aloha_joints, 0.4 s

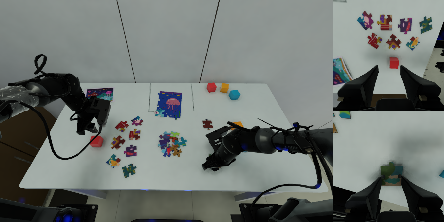R joints 31 93 -31 -2 31 9, 183 -201 19, -1 -1 -100, 41 -91 1, 51. L joints -2 96 -66 -1 64 86, 310 288 127, -1 0 -100, -100 -2 1, 56. Camera 9 0 617, 60 1 -80, 0 -100 -1
[-0.030, 1.670, -1.157, -0.011, 1.121, 1.499, 0.56, 0.544, 1.628, -0.546, -0.040, 0.539, 0.164, 0.51]

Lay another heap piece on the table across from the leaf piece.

[-0.030, 1.670, -1.157, -0.011, 1.121, 1.499, 0.56, 0.528, 1.650, -0.526, -0.032, 0.477, 0.147, 0.46]
